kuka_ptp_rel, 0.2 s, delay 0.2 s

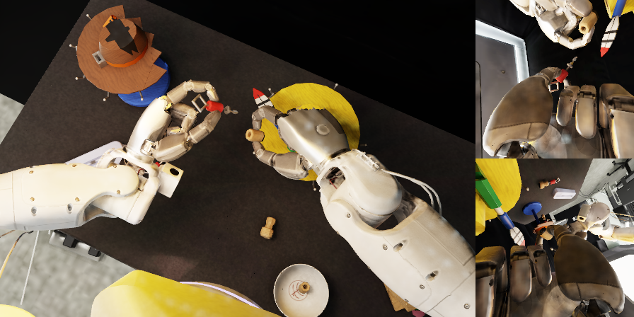R joints 97 -33 -19 98 -71 -8 -6, 437 97 256, -14 65 -75, -92 -36 -14, 19, tips -41 -80 193, -38 -108 196, -22 -78 100, -2 -81 93, 16 -87 81. L joints 48 -72 10 121 -20 -56 38, 433 169 327, 55 -81 18, 83 55 -8, 12, tips -40 84 187, -39 110 193, -20 79 100, 0 81 94, 18 85 83. Camera 246 37 955, 20 10 -98, 45 -90 0

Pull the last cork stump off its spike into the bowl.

R: PTP_REL {A1 0.24, A2 -7.23, A3 -4.33, A4 7.57, A5 -4.94, A6 -0.57, A7 -1.28}
R: GRIP(0.0)
L: GRIP(0.0)
